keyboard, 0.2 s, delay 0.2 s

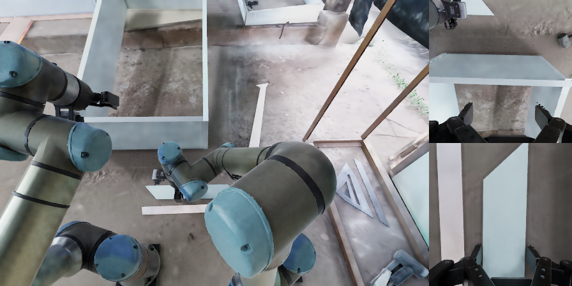R -139 926 375, 0 100 0, -2 0 100, 67. L -339 509 472, -1 86 50, -100 0 -3, 88. Camera 936, 0 83 56, 100 0 0

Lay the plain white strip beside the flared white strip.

R> d11 r21 w3 z18
